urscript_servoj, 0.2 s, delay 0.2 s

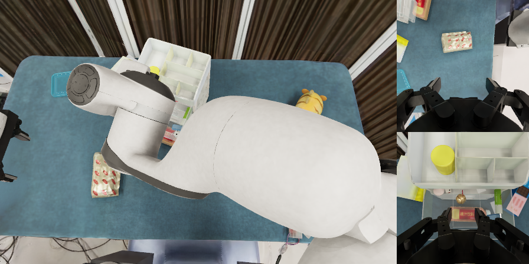R joints 13 23 33 -110 -44 131 43, 508 164 203, 36 -11 -93, -27 -96 1, 45. L joints 11 -38 15 -151 10 112 62, 303 413 315, -1 0 -100, -100 -3 1, 85. Camera 192 -7 846, 36 4 -93, 9 -100 0
servoj([0.2354, 0.3931, 0.5786, -1.9210, -0.7646, 2.2931, 0.7547]) # right
rq_move(120) # right
servoj([0.1911, -0.6694, 0.2656, -2.6278, 0.1781, 1.9551, 1.0904]) # left
rq_move(0) # left

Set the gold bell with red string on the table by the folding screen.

servoj([0.2708, 0.4853, 0.5198, -1.8727, -0.8656, 2.3365, 0.8182]) # right
